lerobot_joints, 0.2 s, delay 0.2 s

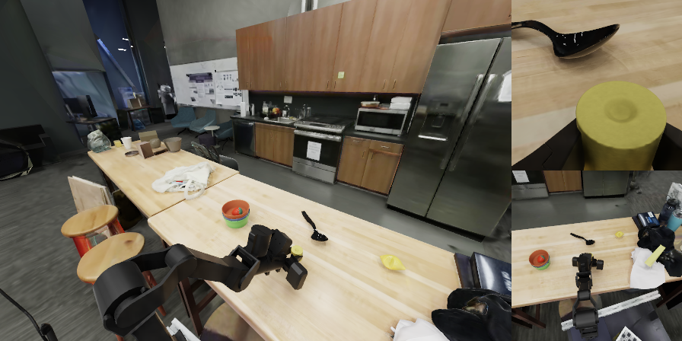R joints -13 86 32 31 14 6, 392 -133 51, 82 -44 -37, -47 -88 0, 29. Camera -45 -255 566, 77 46 -43, 50 -87 -4
{"j1.pos": -12.8, "j2.pos": 85.9, "j3.pos": 32.4, "j4.pos": 31.1, "j5.pos": 14.3, "j6.pos": 5.5, "grip.pos": 34}

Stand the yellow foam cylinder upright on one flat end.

{"j1.pos": -12.4, "j2.pos": 91.9, "j3.pos": 29.4, "j4.pos": 40.2, "j5.pos": 15.0, "j6.pos": 5.4, "grip.pos": 35}
